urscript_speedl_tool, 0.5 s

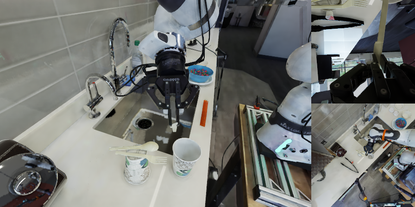R 55 244 257, 4 56 -83, 99 -12 -3, 13. Camera 500, 3 61 79, 100 -5 0

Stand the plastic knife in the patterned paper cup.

speedl(in_tool([0.000, 0.095, 0.008, -0.02, -0.54, -0.24]), a=5)
rq_move(254)
